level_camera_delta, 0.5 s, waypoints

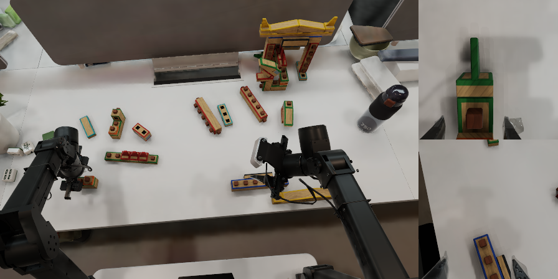R 120 709 272, -70 68 20, 27 -1 96, 49. L -448 849 292, -25 97 0, 2 0 100, 44. Camera 903, -2 89 46, 100 2 0

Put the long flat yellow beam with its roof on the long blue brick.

R642576481501482450501 L512413485502514495501
